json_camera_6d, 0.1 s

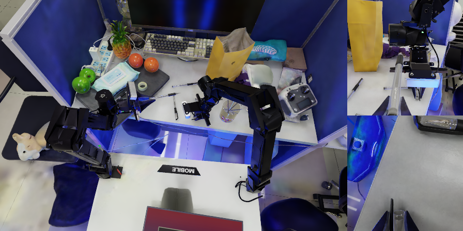R 109 11 993, -34 53 78, -24 -85 47, 14. L -89 -67 848, 97 -21 13, 25 85 -47, 8. Camera 894, 1 -47 -88
{"right": {"position": [0.109, 0.011, 0.993], "rotation": [-0.910, 0.031, -0.414, -0.244, -0.848, 0.471], "gripper": 0.014}, "left": {"position": [-0.089, -0.067, 0.848], "rotation": [0.006, -0.488, -0.873, 0.247, 0.847, -0.472], "gripper": 0.008}}

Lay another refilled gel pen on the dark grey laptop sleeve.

{"right": {"position": [0.110, 0.011, 0.993], "rotation": [-0.910, 0.029, -0.414, -0.243, -0.846, 0.474], "gripper": 0.027}, "left": {"position": [-0.089, -0.067, 0.848], "rotation": [0.006, -0.488, -0.873, 0.247, 0.846, -0.472], "gripper": 0.000}}
